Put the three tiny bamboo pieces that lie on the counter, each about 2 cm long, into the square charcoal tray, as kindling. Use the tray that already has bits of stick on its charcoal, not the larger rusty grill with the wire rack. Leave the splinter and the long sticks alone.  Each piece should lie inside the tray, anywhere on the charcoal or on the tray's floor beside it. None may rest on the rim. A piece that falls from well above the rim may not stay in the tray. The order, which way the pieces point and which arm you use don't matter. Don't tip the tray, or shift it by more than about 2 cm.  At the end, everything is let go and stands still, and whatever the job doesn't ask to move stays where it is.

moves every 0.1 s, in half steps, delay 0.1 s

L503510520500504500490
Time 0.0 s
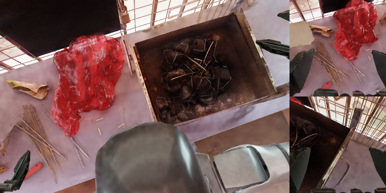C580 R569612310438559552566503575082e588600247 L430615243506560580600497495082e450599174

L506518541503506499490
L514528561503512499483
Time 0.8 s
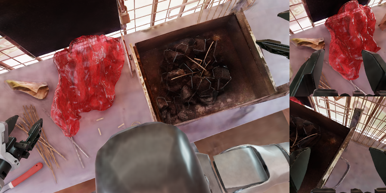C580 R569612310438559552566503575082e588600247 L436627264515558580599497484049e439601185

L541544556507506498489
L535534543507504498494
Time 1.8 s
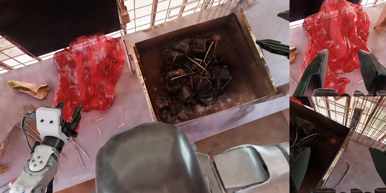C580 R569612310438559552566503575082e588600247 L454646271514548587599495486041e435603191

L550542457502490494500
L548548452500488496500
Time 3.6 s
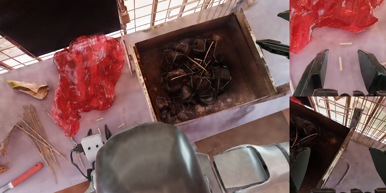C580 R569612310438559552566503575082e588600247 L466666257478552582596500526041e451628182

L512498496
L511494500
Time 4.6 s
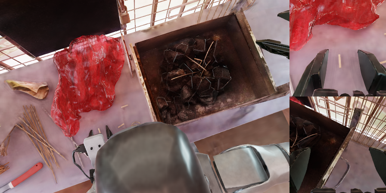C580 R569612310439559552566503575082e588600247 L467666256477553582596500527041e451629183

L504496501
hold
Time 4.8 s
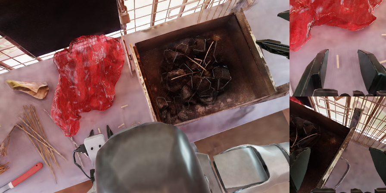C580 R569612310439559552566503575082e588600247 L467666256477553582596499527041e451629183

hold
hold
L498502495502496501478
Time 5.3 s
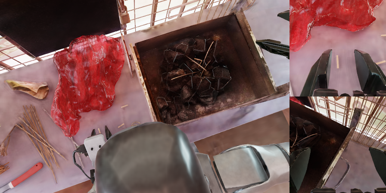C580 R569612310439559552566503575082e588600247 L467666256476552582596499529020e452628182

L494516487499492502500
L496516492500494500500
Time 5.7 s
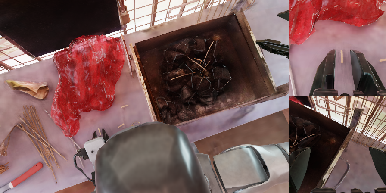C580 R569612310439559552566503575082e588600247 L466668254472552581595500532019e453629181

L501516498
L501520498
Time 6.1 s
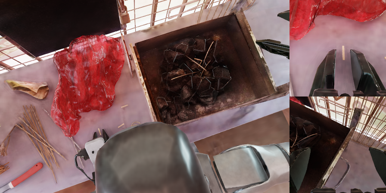C580 R569612310439559552566503575082e588600247 L465670255472550582594499533017e454630181

L501514496496500500491
L505514493494502500495
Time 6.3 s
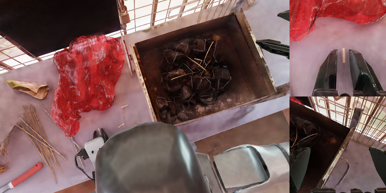C580 R569612310439559552566503575082e588600247 L465670255471549582594499533011e454630181

L505514493494502500500
L505512493494502500500
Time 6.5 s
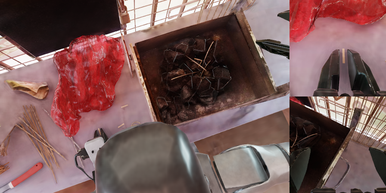C580 R569612310439559552566503575082e588600247 L465670255472549582594499533010e454630181

L505514491494502500500
L505514491494502500490
L503514491494502500490
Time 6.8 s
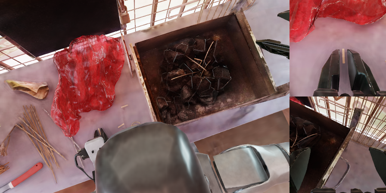C580 R569612310439559552566503575082e588600247 L465670255472549582594499533002e455630181

L502514490492500499500
L502514490492500499500
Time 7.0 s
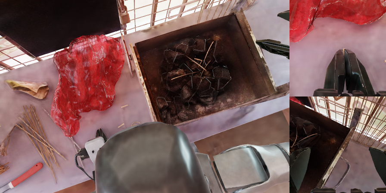C580 R569612310439559552566503575082e588600247 L466670255472549582594499533001e455630181

L502514490493500502500
L503494492494500500499
L503474492494500500499
L492448497499508497500
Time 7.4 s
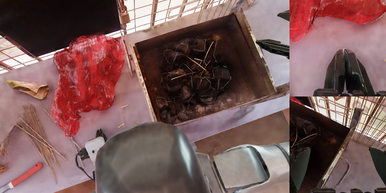C580 R569612310439559552566503575082e588600247 L466668254473552581595500532001e453628181

L482430508507514494500
L492444523510520495500
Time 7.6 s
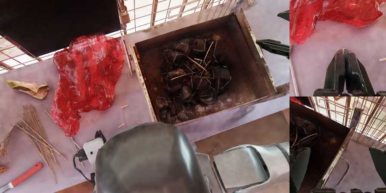C580 R569612310439559552566503575082e588600247 L465664254476552582596500528001e450625181

L507460533514518492500
L516478532513516494500
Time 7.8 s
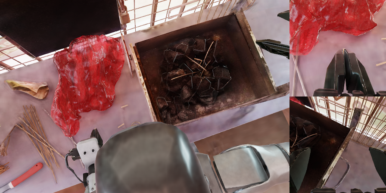C580 R569612310439559552566503575082e588600247 L465660257484548586598496521001e447623182

L513486524510516497500
L509490521507512498500e483500517
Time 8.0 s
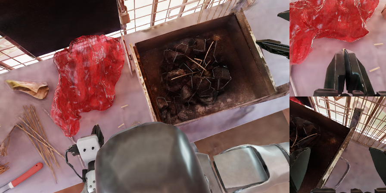C580 R569612310439559552566503575082e588600247 L467658260488545589599495516001e445623184

L507494515505510498499
L508496514503510497500
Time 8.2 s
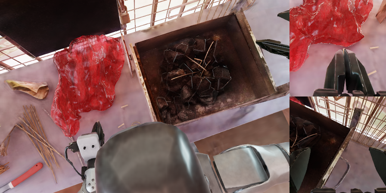C580 R569612310439559552566503575082e588600247 L467658261490543590599494513001e444623185

L508498512503510497500
L508496514504510500500
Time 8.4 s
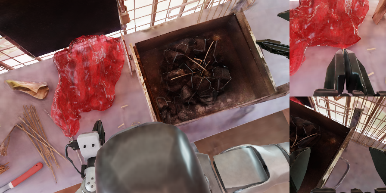C580 R569612310439559552566503575082e588600247 L468657262495542590599493509001e443623186

L505496510504506500500
L502498507
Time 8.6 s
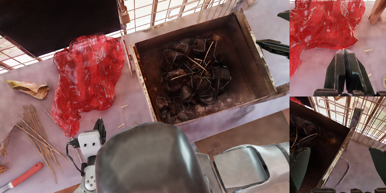C580 R569612310439559552566503575082e588600247 L469657263496541591599493507001e443623186

hold
hold
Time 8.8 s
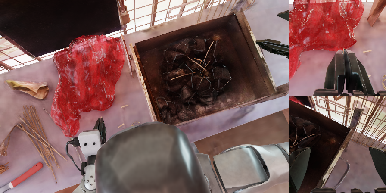C580 R569612310439559552566503575082e588600247 L469657263497541591599493507001e443623186

hold
hold
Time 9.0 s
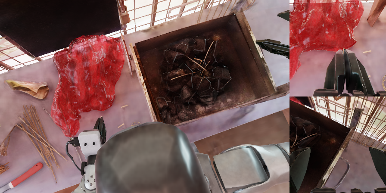C580 R569612310439559552566503575082e588600247 L469657263497541591599493507001e443623186

L506494513502508501500
L514486525506516500499
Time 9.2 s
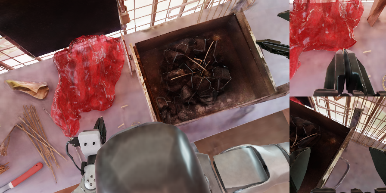C580 R569612310439559552566503575082e588600247 L470656265499540592600493504001e442624188

L525474543508528501500
L530466556511536500500
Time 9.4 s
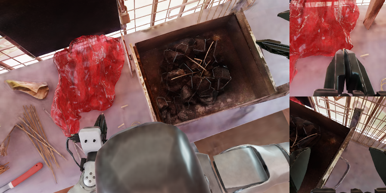C580 R569612310439559552566503575082e588600247 L471655267505538592600493498001e441624190

L521476540506526500500
L520476537504528501500
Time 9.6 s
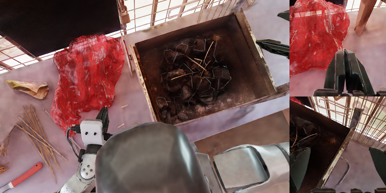C580 R569612310439559552566503575082e588600247 L474651273515534593599493487001e439625194

L523466547505534504500
L527446559506540507500
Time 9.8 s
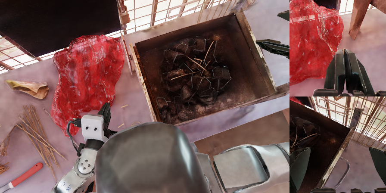C580 R569612310439559552566503575082e588600247 L476648276524532592597494477001e437625199

L529442553504540508500
L532436542500542511500
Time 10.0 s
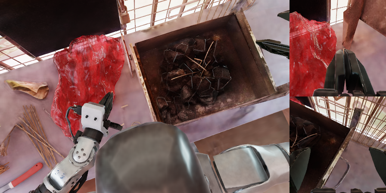C580 R569612310439559552566503575082e588600247 L480641283538530588592498461001e433623207

L530432535500540511500
L531430524500540513500
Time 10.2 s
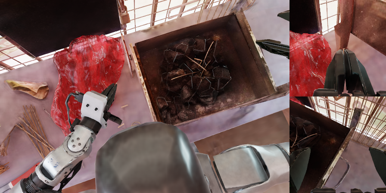C580 R569612310439559552566503575082e588600247 L483636285546530584587501451001e432621212

L532430516497536514500
L536432507496536516500
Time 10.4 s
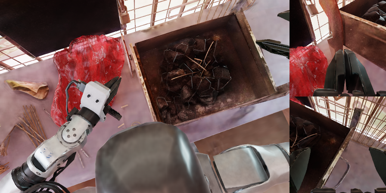C580 R569612310439559552566503575082e588600247 L486629287555532577580506441001e430617219

L538438501494534515500
L548456498494534517500
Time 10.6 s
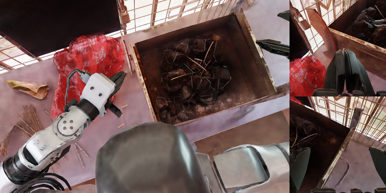C580 R569612310439559552566503575082e588600247 L490622287562535570572510431001e430613225

L558466498491534518500
L565486509490528522500
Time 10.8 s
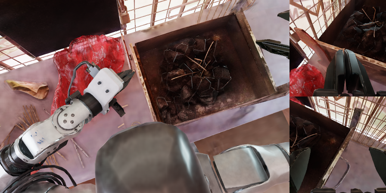C580 R569612310439559552566503575082e588600247 L498618286570540560560514421001e433609236

L565502520487524525500
L545508523489514519500
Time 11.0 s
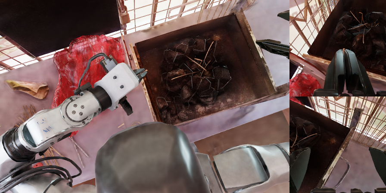C580 R569612310439559552566503575082e588600247 L504618287572545553553515416001e436607242

L538520529488508521500
L546526532488508521500e561490565
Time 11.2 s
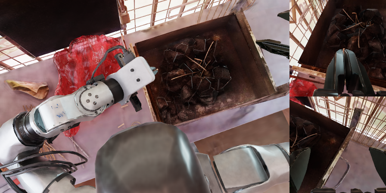C580 R569612310439559552566503575082e588600247 L510621288571553546546514412001e442605250

L557526536492508523500e573488568
L547532539492502523500
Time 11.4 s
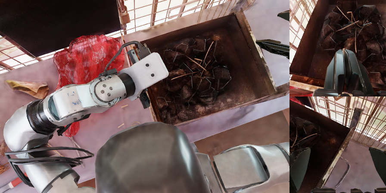C580 R569612310439559552566503575082e588600247 L514623289570558541542513410001e446605254

L543536539494500521500
L533532531494498517500
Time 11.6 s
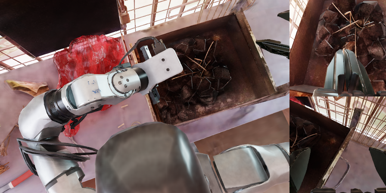C580 R569612310439559552566503575082e588600247 L520628292566565537539513409001e453605259

L524522528498498512500
L509504521502498507514
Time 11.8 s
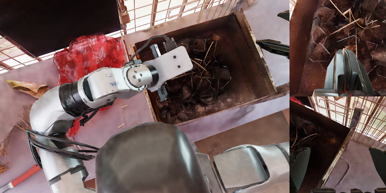C580 R569612310439559552566503575082e588600247 L522631293564568536539512409001e456605260

L503492516504498501512
L501482513504498500508
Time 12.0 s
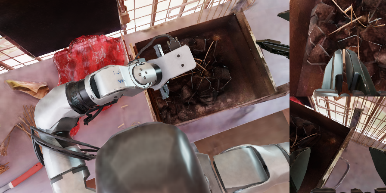C580 R569612310439559552566503575082e588600247 L522633293562570535538512408012e457605261

L502480511505498498500
L502480511507498498500
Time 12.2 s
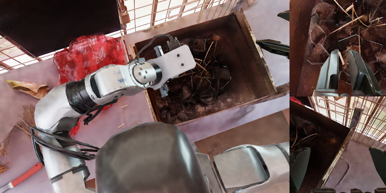C580 R569612310439559552566503575082e588600247 L522632294562570535538512408013e457604261

L503480510507498498500
L487466506505500498500
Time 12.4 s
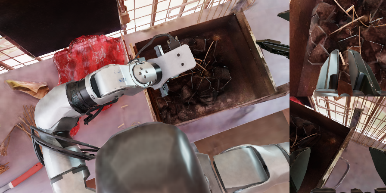C580 R569612310439559552566503575082e588600247 L521632294562570536539512409013e457604261

L473452498506502496500
L448428485505506493500
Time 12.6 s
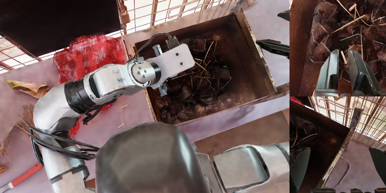C580 R569612310439559552566503575082e588600247 L519631294562570536539513409013e455603260

L434414471505508491500
L426426470505506493511
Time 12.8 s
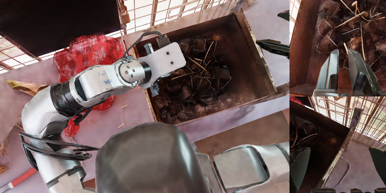C580 R569612310439559552566503575082e588600247 L512625292563569536538512408013e449600257

L433444467502504494511
L441456470502502494506
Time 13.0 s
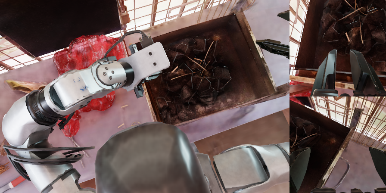C580 R569612310439559552566503575082e588600247 L506622289565568534537511408023e444598252

L439480473501498496500
L439502473499496497500
